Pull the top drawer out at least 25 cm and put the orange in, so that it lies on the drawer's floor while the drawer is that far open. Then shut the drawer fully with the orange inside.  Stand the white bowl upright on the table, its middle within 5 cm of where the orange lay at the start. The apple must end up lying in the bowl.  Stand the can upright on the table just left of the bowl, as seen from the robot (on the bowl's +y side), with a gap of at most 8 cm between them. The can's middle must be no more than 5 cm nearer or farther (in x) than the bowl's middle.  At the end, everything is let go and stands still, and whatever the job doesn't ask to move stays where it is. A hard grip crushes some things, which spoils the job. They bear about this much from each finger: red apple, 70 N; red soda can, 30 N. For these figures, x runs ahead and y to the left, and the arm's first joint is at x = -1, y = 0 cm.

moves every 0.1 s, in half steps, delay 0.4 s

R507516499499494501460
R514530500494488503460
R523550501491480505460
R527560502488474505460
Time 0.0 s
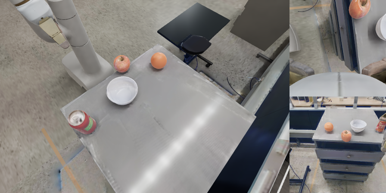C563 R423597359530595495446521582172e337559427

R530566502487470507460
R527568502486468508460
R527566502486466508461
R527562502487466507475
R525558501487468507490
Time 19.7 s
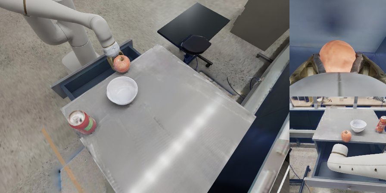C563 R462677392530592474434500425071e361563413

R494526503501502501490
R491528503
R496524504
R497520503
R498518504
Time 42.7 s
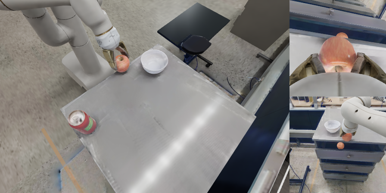C563 R474626358533591475440499420077e362563410

R501492501
R501492501
R500494500
R500496500
hold
hold
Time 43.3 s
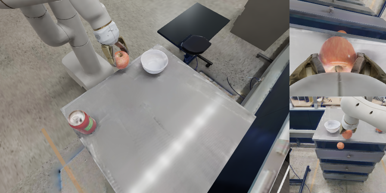C563 R475621358533591474440499420077e363562410

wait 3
R517486501
R534474501
R562464502
R578460504500496500490
R585470506
R579482506
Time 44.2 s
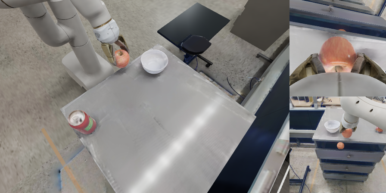C563 R477617358534590474440499420077e366563409

R575494504501496501490
R578500504
R578512504
R576522505
R548518505
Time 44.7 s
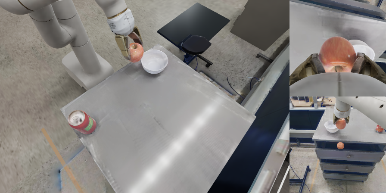C563 R495609358535590475441500419077e381566404

R537526504501498501490
R534530498
R537534498
R523522501
R508520500e505496506
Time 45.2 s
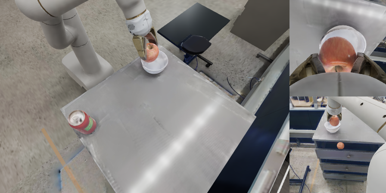C563 R508611359535591476443500418077e395570402

R501522499e497494506
R501522501
R503518503
R501518501
R499516499
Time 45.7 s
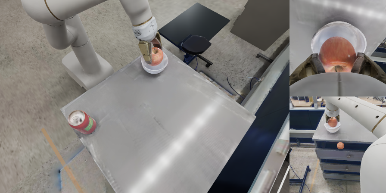C563 R513617358534591476443500418077e399571401

R499516499
R499516499
R499516499
R499512499
R499508499
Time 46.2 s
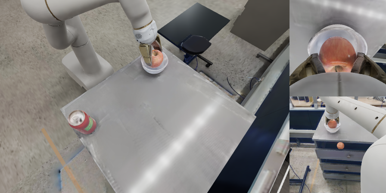C563 R514621359535591476443500418077e399571401

R501506499
R501504499
R500504500
hold
hold
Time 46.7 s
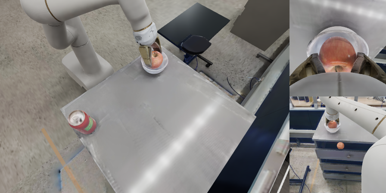C563 R513622359534591476443500418077e398571401

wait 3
R500500500500498500514
R500500500500498500507
R497472500500500500506
R496444504
R492432500
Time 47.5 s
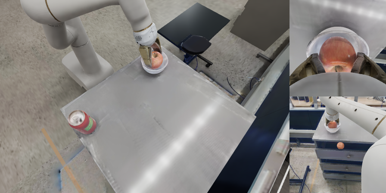C563 R513622359534591476443500418078e399571401

R489436497499500499500
R473452476497504497516
R462466465497506497516
R448476450496508498509
R444480446494508497500
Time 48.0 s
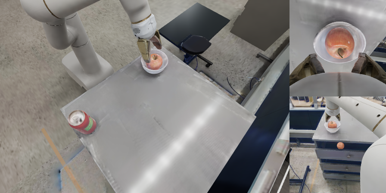C563 R511611357534591475442500418085e397570402

R445486447496508496500
R443488444497510497500
R443492444496510498500
R445494444494510497500
R444494446494512497500
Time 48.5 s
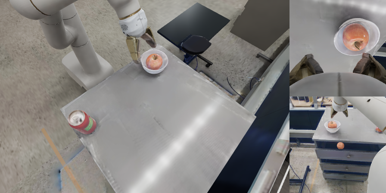C563 R501605347536588470438499422099e391569402

R441494443496512496500
R445494444496510496500
R443496444496512498500
R443498444496512498500
R447498446496510496500
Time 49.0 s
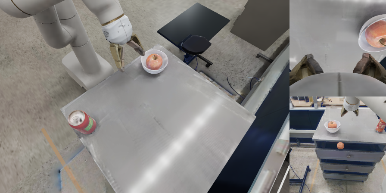C563 R488603334536586464431499428099e382567402

R444500446496510496500
R441500446496512498500
R444500446496512498500
R445500444494510497500
R444502443494510497500
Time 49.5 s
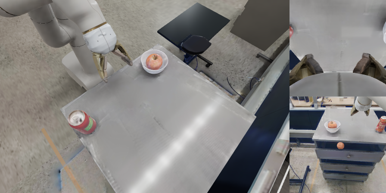C563 R476601321536583457424499434099e374567402

R443504444496512498500
R444504446497510497500
R445504444497510497500
R444504443497510497500
R451504450497508500500
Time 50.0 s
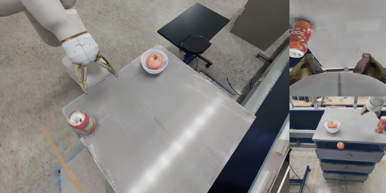C563 R463600307534580450419498442099e369567402

R456504456497508500500
R466504466
R478504479
R482502481500502500500
R482502481
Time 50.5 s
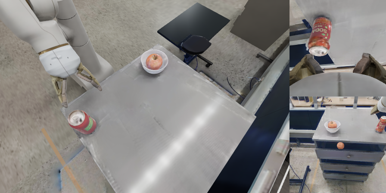C563 R451600295532577446414499448099e365568401

R482504481500502500500
R485504484
R489504488500502500500
R489504488
R490504490
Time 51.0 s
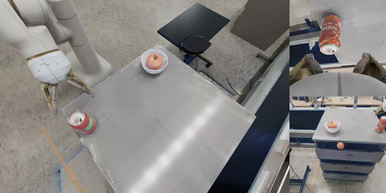C563 R446600290532577445414499450099e365568400

R490504490500502500500
R490502490
R490502493
R494502497
R497504497
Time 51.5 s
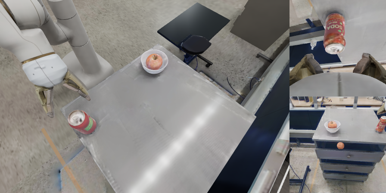C563 R444600288531577444413500451099e364569399

R499504499
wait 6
R505526490
R508550482
R508564479
R511562479
R509552483
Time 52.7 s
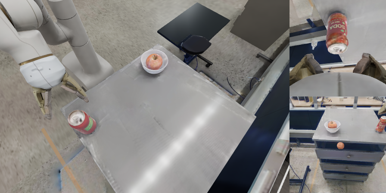C563 R444601286531576444413500451099e364570398

R508544488
R506528492
R506520495
R504512499500500500494
R503506500500500500494
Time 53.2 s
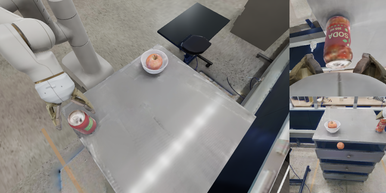C563 R446614282531577444413500451099e366572395

R501502501500500500488
R501500501499500499488
R501500501499500499488
R501498501500500500488
R501496501500500500488
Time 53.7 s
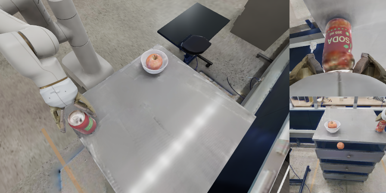C563 R446617281531577444413499451091e366573394

R503498500500500500488
R503500500500500500488
R503500500500500500488
R501500501500500500488
R500500500500500500488
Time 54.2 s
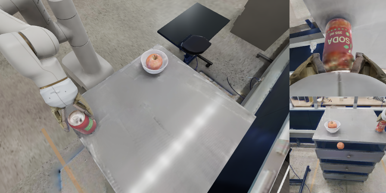C563 R446617281531577444413499451069e366573394

R500500500500500500494
R500500500500500500494
R499486501500500500494
R498472504500500500504
R498458504
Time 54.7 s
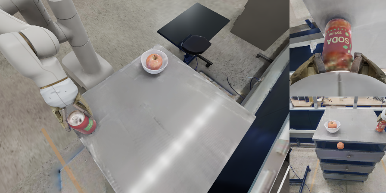C563 R446617281531577444413499451066e366573394

R498450507
R500466506
R501486501
hold
hold
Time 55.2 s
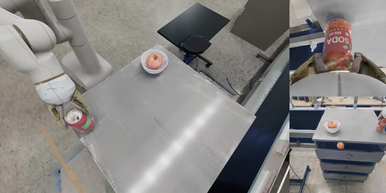C563 R446611282531577444413499452066e366572395

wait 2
R507496510
R515494522
R527490535500496500500
R537488545500494500500
R542484554500494500500
R545482560500492500500
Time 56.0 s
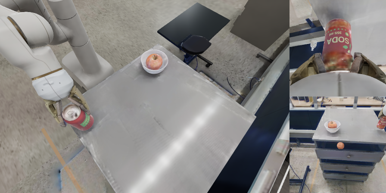C563 R447609283531577443412499452066e367571396

R546480561499492499500
R546480561499492499500
R547480563500492500500
R546482558500492500500
R546482558499492499500
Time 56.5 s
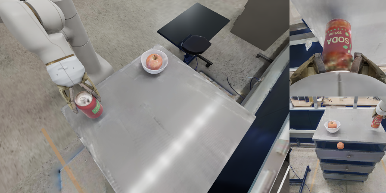C563 R456606296533577445415499447066e367568400

R546482561499492499500
R546482561500490500500
R546482561500490500500
R547484560500490500500
R545484557500492500500
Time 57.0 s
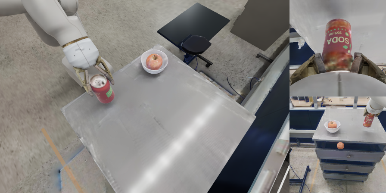C563 R467602310537576447419499442066e367565404

R545484557500492500500
R547482560500490500500
R546484558500490497500
R546484558500490497500
R546482558500490500500
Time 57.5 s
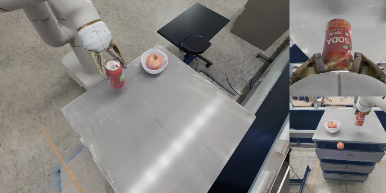C563 R478598324540577450423499436066e369564406

R546482558500490500500
R549482558499490499500
R549482558499490499500
R549482558500490500500
R549480558500490500500
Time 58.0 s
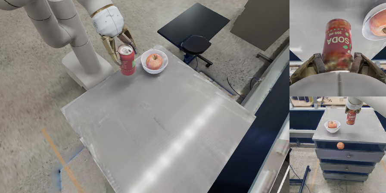C563 R489594338545577454429499430066e373563407

R550480560501490499500
R550482560501490499500
R552482558500490500500
R555482559499490499500
R555484556500490500500
